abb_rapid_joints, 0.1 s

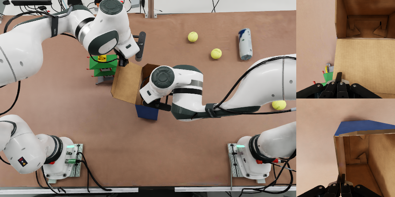R joints 6 5 63 -124 -26 128 -82, 258 -33 227, 26 -4 -96, 22 98 2, 4. L joints -49 -2 1 -119 4 120 49, 390 136 300, 8 0 -100, -98 15 -8, 0. Camera -81 21 1039, 35 1 -94, 0 -100 -1
T_ROB_R: MoveAbsJ [5.6,5.3,63.5,-124.1,-26.3,127.7,-82.0], vmax, fine, tool0;
T_ROB_R: g_MoveTo 4.0;
T_ROB_L: MoveAbsJ [-48.6,-1.6,1.1,-118.6,4.5,120.0,49.5], vmax, fine, tool0;
T_ROB_L: g_MoveTo 0.0;

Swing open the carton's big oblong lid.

T_ROB_R: MoveAbsJ [5.6,5.5,63.4,-124.1,-26.3,127.4,-82.0], vmax, fine, tool0;
T_ROB_R: g_MoveTo 0.0;
T_ROB_L: MoveAbsJ [-48.2,-4.6,1.5,-123.1,4.3,123.0,50.4], vmax, fine, tool0;
T_ROB_L: g_MoveTo 0.1;
